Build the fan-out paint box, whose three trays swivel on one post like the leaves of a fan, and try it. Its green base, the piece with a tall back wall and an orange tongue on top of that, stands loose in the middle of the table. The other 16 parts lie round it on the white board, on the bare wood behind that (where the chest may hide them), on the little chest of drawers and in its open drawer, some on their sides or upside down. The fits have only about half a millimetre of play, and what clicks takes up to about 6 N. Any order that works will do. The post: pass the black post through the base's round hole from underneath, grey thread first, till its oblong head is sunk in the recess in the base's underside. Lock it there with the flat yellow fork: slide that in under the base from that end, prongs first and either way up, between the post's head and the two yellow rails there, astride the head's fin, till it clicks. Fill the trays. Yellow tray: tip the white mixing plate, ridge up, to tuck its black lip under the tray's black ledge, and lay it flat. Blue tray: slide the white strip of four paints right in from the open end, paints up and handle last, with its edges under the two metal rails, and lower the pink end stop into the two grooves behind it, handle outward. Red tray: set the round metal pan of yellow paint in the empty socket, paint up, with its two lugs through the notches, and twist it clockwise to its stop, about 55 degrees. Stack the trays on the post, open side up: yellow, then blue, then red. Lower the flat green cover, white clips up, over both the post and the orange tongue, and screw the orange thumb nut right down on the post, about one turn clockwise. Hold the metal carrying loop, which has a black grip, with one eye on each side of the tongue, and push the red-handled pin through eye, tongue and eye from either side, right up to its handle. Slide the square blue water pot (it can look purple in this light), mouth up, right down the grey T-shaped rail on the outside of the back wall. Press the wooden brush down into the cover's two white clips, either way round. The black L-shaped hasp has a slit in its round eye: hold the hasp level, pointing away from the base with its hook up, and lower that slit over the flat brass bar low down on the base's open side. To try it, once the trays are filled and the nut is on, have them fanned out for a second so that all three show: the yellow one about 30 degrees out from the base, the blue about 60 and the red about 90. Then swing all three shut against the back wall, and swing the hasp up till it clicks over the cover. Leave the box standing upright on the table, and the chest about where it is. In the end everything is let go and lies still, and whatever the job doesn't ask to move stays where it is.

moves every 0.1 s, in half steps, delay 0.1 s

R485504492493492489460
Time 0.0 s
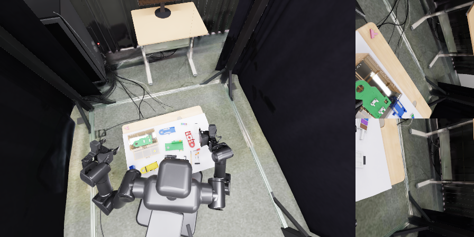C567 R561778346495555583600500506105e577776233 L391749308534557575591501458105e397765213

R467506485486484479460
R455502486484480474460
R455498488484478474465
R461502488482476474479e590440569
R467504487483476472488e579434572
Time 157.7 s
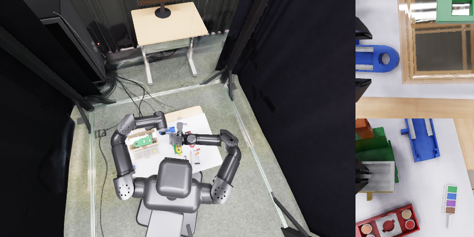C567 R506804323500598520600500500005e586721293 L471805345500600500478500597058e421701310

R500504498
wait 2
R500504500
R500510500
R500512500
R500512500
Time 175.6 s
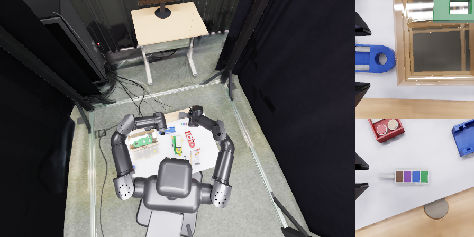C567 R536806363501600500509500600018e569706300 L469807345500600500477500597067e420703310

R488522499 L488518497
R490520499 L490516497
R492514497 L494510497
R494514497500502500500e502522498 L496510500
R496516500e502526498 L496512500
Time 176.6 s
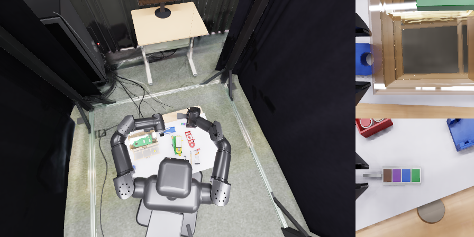C567 R533812364501600500510500599018e565713301 L467813344500600500477500597066e419706310

R498512498 L496508502
R498508498 L498506502
R498508498 L498506500
R498510498e506520497 L500506500
R500510498e506522497 L500506502
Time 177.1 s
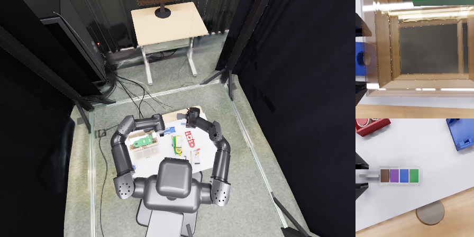C567 R533813364502600501509499600018e565715301 L466815344500600500477500597066e419707310

R497512492 L500506502
R499510494 L500506500
R500510496 L500506500
R500510498 L500504500
R500508498 L500504500
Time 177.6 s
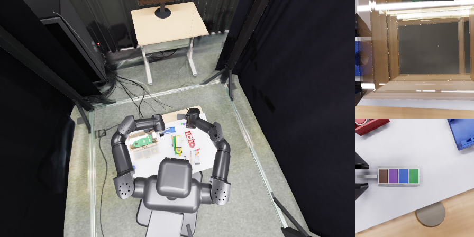C567 R533815364501600500510500599018e565717300 L466816344500600500477500597066e419708310

R500508498 L500506500
R500510498 L500506500
R500510498 L500506502
R498510498 L500506502
R500508498e504516496 L500504500
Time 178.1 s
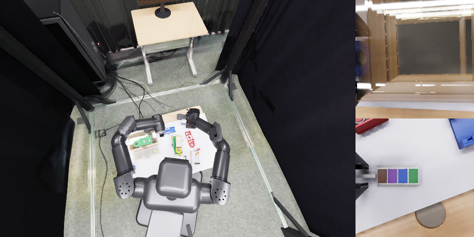C567 R533816364501600500510500599018e565718300 L466817344500600500477500597066e419708310

R500506498e506516497
R499506494
R499504494
R500504496
R500504498
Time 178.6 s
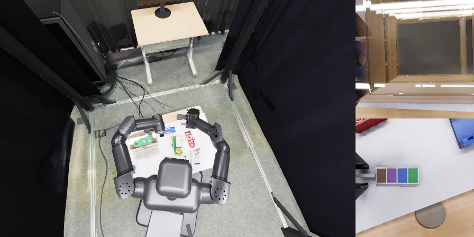C567 R532816364501600500510500600018e566720300 L466817344500600500477500597066e419709310

R500504498
R498504496
R498504496
R498504496
R500504498
R500504498
R500504496
R498504496
R498504496498502502482 L500500500500500500460
R500504496500502502482 L500500500500500500460
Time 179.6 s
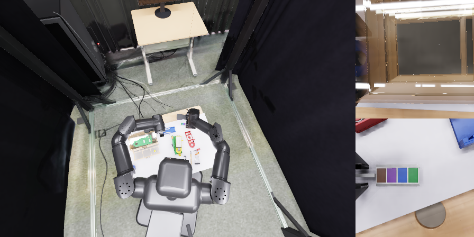C567 R533816364501600500510500599011e566720300 L466817344500600500477500597056e419709310

R500504496500500500490 L500500500500500500460
R500504496 L500500500500500500460
R500504496 L500500500500500500460
R500504498 L500500500500500500460
R500504498
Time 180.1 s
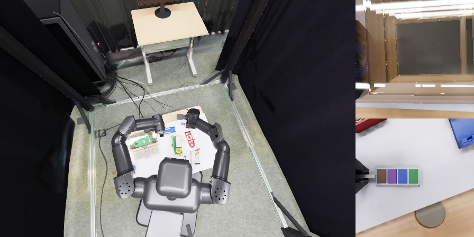C567 R532816364500600500510500599004e566720300 L466817344500600500477500597052e419709310

R500504496
R502504496
R502504496
R502504496
R502504496
R502504498
R502504498
R502504498
R502504496
R502504496
R502504496
R502504496
R502504496 L500488498
L502476496
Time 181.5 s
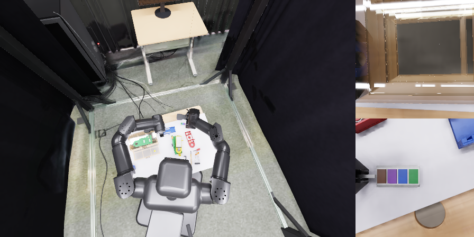C567 R532816364500600500510500599004e566720300 L466817344500600500477500597052e419708310

L502468496500498500490
L504468498
L502468498500498500490
L502468498502496500490
L505468494502494500490
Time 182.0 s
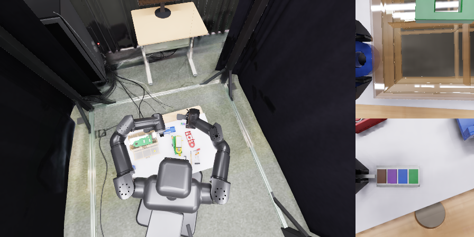C567 R532816364500600500510500599004e566720300 L467810343500600500475500597052e418705309

L507470489500494500490
L509470487500494498490
L507472489500494498490
L507472489500494500490
L507470489500494500490
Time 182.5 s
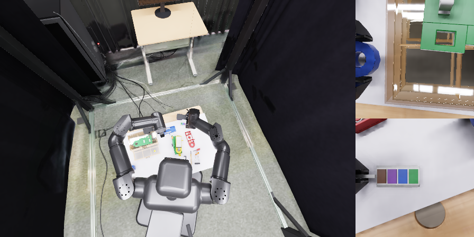C567 R532816364500600500510500599004e566720300 L468803339500600500469500595052e416702309

L507470487500494498490
L507472489502494500490
L507474489500492500490
L509472489500492498490
L507472489502492500490e500472498
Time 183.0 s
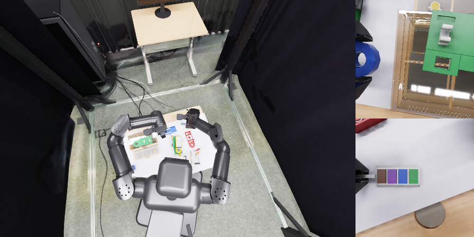C567 R532816364500600500510500599004e566720300 L470797335500600500463500593052e416699308

L507472487500492500490e502468498
L507474489500494500490
L505474488502494500490
L507474487502492500490
L505476488500492500490
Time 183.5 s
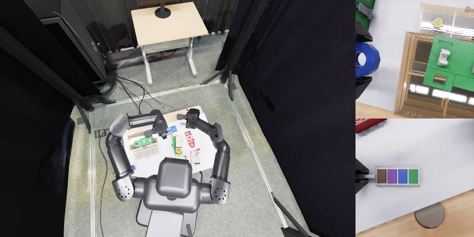C567 R532816364500600500510500599004e566720300 L472791331500600500456500590052e416694308

L508484485500490500490
L512492479500486500490
L514496475500486500490
L514496477500486500490
L512496479500488500490
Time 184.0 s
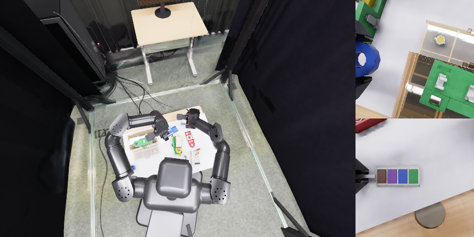C567 R532816364500600500510500599004e566720300 L475788326500600500445500584052e416692307

L514498481500486500490
L516498477500482500490
L518498478500482500490
L518498478500484500490
L520500480500482500490
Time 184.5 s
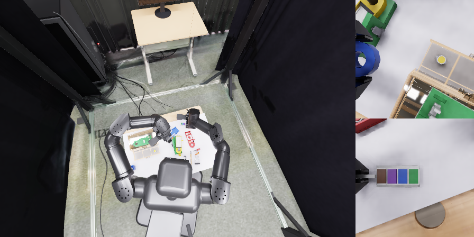C567 R532816364500600500510500599004e566720300 L479788321500600500433500574052e416690307

L520500480500480500490
L520500480500480500490
L518498484500484500490
L519498486500484500490
L523498486500480500490
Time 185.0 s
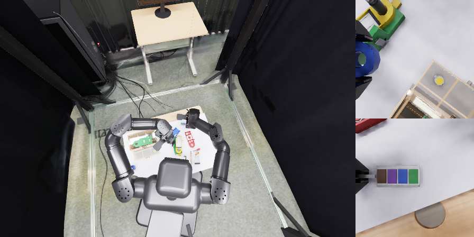C567 R532816364500600500510500599004e566720300 L484788317500600500421500561052e417690307

L526500484500478500490e500514502
L515500487500486500490e496514502
L519498488500486498490
L525496492500478498490
L529498489500476498490
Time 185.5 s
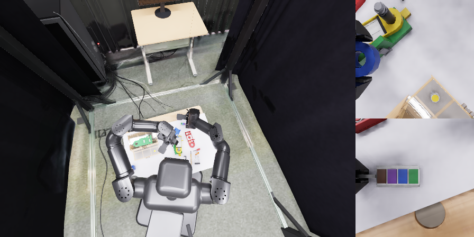C567 R532816364500600500510500599004e566720300 L490788314500600500411500546052e418692308

L519500492500488500490
L519498492500488500490
L523498494500482500490
L527498493500482498490
L523498494500484498490
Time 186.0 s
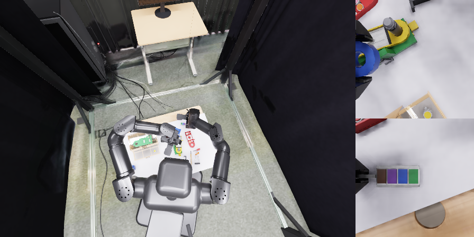C567 R532816364500600500510500599004e566720300 L495788313500600500405500531052e420693309

L519498494500486500490
L519500494500488500490e506516505
L518500496500488498490e504518504
L517498496498488498490
L514498497500490500490
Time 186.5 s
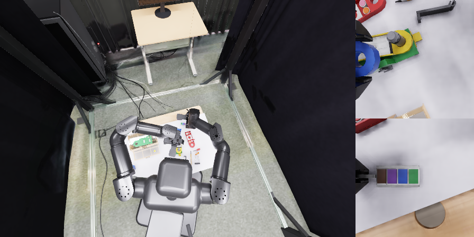C567 R532816364500600500510500599004e566720300 L499789312500600500402500518052e422696310

L514498497500492500490
L510498497500494498490
L510498499500494498490
L510500497500494500490
L510500497500494500490
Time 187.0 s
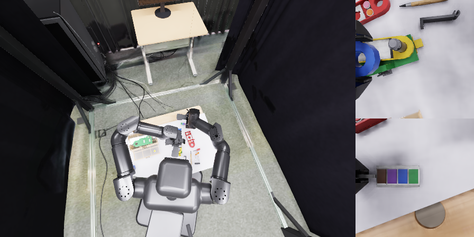C567 R532816364500600500510500599004e566720300 L501789311500600500401500512052e424697310

L510500499500494498490
L508500499
L508500497500496500490
L508498497
L508498499500496500490
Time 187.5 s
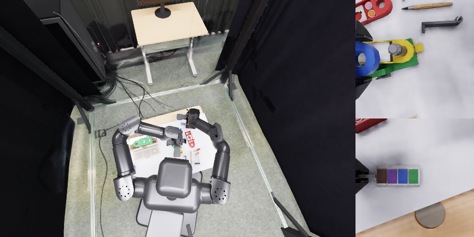C567 R532816364500600500510500599004e566720300 L503789311499600500400499507052e425698310

L506498499e498512502
L506498499500496498490e498514502
L508500499
L508498501500496498490
L508498501500496500490
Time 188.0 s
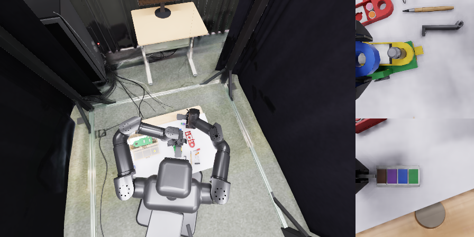C567 R532816364500600500510500599004e566720300 L504790311500600500400500504052e426699311

L508498499500496500490
L508500499500496498490
L506500499500496498490
L504498498
L504498498
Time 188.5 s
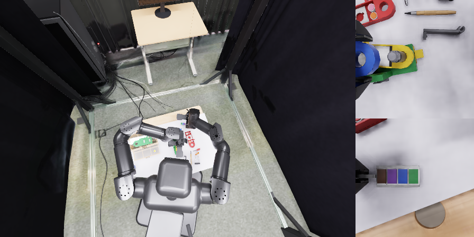C567 R532816364500600500510500599004e566720300 L505790311500600500400500500052e426700311

L504498500
L502498500
hold
L502496500
L502496500
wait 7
L503500488
L504500476
L505500470
L505500472
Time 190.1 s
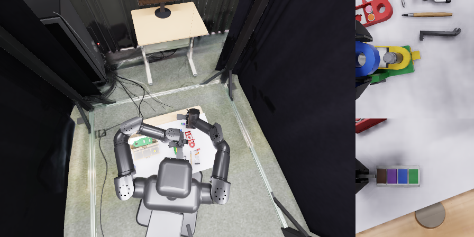C567 R532816364500600500510500599004e566720300 L506789308500600500400500500052e427700311

L502500478498500500490
L502502480e496516500
L504502482e496520502
L504502482
L502502484498500498490
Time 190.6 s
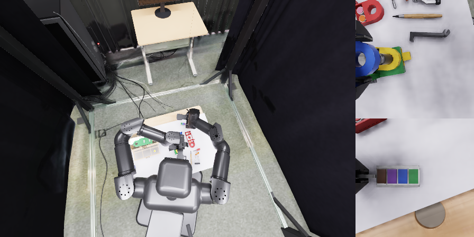C567 R532816364500600500510500599004e566720300 L507789303500600499400500500052e427702311

L501502486
L501502490
L503504494
L502508498
L500512500
